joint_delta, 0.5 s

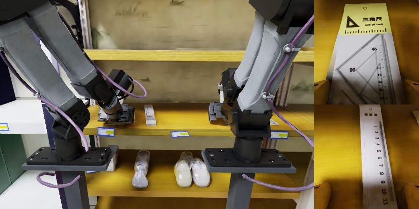R joints -2 65 2 26 8 -1, 262 -263 17, 78 -17 -60, -13 -99 10, 76. L joints -37 65 6 14 -30 -24, 239 154 16, 79 4 -62, 1 -100 -5, 73. Camera -414 -8 282, 95 2 -31, 2 -100 0

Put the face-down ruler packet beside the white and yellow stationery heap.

R503508496497506498454 L500500500500500500494
